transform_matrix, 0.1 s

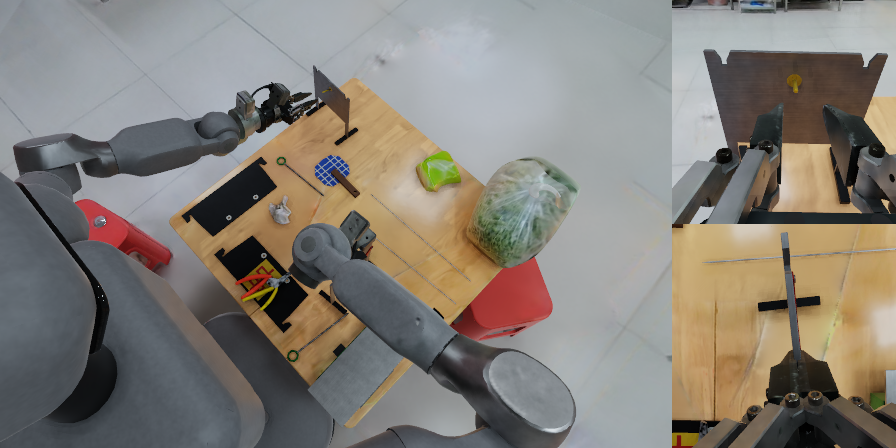R 398 4 182, 33 3 -94, 13 -99 2, 4. L 641 426 183, 95 -5 -30, -6 -100 0, 28. Camera 171 -177 1111, 26 28 -93, 73 -68 0
right matrix: 0.937 0.126 0.327 0.398 0.124 -0.992 0.025 0.004 0.327 0.017 -0.945 0.182; gripper: 0.004
left matrix: 0.297 -0.055 0.953 0.641 -0.012 -0.998 -0.054 0.426 0.955 0.004 -0.297 0.183; gripper: 0.028

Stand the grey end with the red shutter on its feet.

right matrix: 0.936 0.114 0.334 0.403 0.109 -0.993 0.033 0.015 0.336 0.005 -0.942 0.214; gripper: 0.000
left matrix: 0.295 -0.056 0.954 0.641 -0.014 -0.998 -0.054 0.426 0.955 0.003 -0.295 0.183; gripper: 0.029
